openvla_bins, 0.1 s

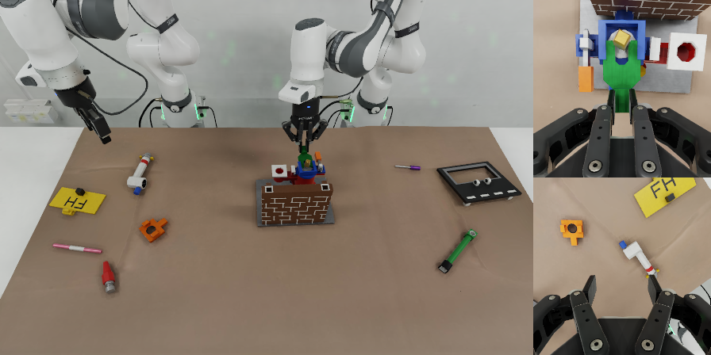R -427 -112 809, -2 60 80, -72 -57 41, 66. L 112 -90 954, 2 82 57, -99 8 -7, 18. Camera 876, 1 -60 -80

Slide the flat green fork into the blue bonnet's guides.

128 128 128 128 128 128 191 128 128 128 128 128 128 0
